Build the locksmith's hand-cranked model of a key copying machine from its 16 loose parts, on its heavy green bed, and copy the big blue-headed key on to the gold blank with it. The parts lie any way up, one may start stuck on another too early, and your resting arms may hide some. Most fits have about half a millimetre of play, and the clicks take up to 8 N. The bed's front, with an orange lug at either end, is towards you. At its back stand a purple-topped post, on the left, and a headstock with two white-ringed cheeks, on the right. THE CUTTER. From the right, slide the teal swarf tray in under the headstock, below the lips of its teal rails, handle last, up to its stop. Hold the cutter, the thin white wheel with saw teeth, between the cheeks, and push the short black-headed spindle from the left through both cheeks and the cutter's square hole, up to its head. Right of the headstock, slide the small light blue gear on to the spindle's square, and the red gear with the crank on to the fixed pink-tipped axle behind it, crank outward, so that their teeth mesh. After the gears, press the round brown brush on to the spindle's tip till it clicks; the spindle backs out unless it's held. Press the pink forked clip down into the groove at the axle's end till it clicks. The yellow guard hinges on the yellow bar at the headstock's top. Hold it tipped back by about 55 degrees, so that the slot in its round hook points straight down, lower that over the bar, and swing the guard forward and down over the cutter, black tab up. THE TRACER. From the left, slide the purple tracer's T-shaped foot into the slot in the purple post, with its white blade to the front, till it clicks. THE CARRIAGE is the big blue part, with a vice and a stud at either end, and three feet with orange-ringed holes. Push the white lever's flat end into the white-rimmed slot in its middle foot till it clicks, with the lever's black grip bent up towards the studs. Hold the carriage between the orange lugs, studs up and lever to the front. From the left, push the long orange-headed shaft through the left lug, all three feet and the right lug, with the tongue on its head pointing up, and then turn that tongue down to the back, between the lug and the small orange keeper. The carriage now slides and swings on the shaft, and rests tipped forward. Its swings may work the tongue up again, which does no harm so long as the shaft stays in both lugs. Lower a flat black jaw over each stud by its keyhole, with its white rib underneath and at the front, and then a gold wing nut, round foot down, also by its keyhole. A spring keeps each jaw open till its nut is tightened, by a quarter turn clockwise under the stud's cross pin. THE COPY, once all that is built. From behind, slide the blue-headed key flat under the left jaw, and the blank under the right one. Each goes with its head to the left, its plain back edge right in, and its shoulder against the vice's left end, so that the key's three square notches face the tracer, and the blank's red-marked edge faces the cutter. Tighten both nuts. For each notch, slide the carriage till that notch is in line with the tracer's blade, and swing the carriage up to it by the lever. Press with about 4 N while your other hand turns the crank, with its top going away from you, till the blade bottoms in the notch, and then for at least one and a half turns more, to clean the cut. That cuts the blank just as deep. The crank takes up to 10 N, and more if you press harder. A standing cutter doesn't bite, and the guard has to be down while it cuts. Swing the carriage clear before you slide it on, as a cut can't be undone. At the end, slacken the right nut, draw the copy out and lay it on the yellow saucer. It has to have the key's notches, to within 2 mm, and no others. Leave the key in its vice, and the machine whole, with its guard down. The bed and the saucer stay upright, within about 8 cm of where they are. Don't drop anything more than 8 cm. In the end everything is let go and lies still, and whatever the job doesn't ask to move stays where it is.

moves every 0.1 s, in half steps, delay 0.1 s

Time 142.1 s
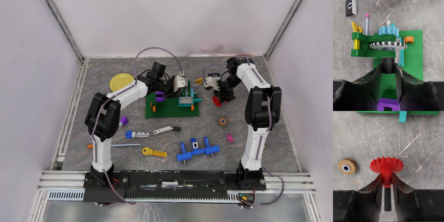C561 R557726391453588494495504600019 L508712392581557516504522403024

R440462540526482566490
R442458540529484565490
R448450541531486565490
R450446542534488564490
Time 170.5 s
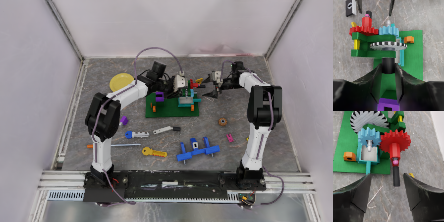C561 R536719404406532510501472596066 L508712392581557516504522403024

R513492453459526468500
R516488452459530468500
R521490455461532468500
R524494454461536468500
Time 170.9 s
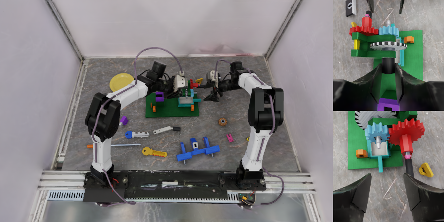C561 R538721398413548511507490599066 L508712392581557516504522403024

R527496453461538468500
R526492454463540469500
R528490455465542470500
R530488456468544469500
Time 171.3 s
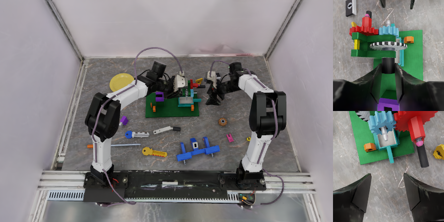C561 R541722392422562514522506597066 L508712392581557516504522403024

R530488454469546470500
R532486455471548470500
R534486456473550471500
R536486457478552471500
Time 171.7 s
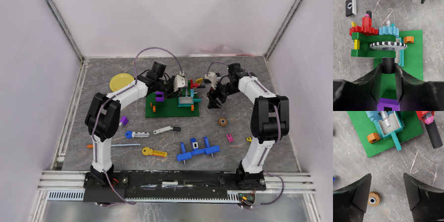C561 R545722385435574517540516590066 L508712392581557516504522403024

R536486457479552472500
R536484457481554472500
R536482461484556471500
R538482462488558473500
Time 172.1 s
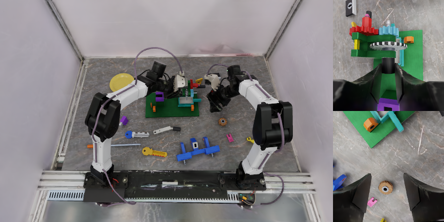C561 R549722379449583520560519577066 L508712392581557516504522403024

R538482462489558474500
R540482463491560475500
R541480465494560473500
R543482466496560474500
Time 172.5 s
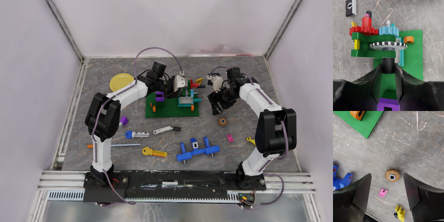C561 R553721373464590524579515560066 L508712392581557516504522403024

R543482466500560474500
R543490470500560474500
R541496476500560474500
R531512489498544480500
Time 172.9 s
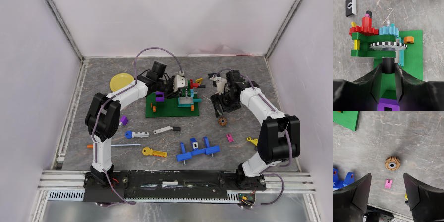C561 R558720368481594527592507539066 L508712392581557516504522403024

R521520496497530486500
R514524502498518490500
R508528506497512492500
R506524507499510493500
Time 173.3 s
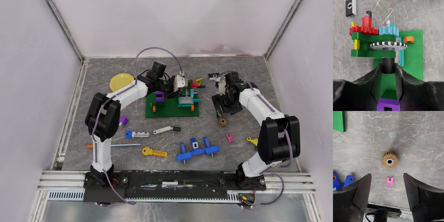C561 R560722367489596526596504527066 L508712392581557516504522403024

R506522507502508494500
R506518507506508496500
R505520509506506496500
R505520509506506496500
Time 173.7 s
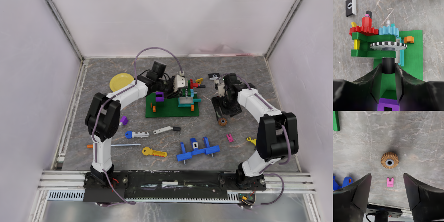C561 R560725366490597523597504526066 L508712392581557516504522403024

R503516512508506497500
R503514512508506497500
R503508512508506497500
R503504512508506497500
